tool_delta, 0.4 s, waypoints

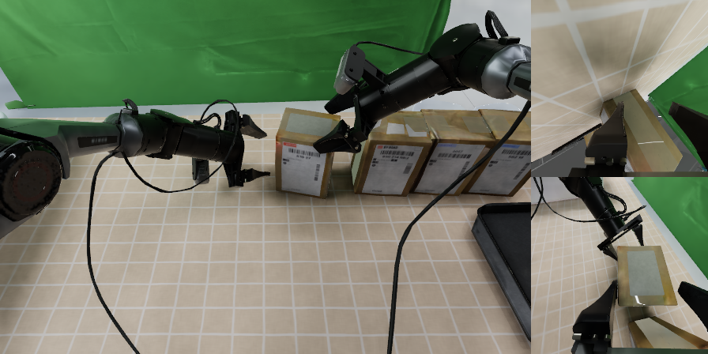R 100 374 452, -70 69 21, 28 -2 96, 99. L -20 465 476, 67 62 41, -6 -50 86, 75. Camera 519, -2 75 67, 100 2 0

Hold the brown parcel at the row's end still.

R498504439488500504493 L495499501501498498499
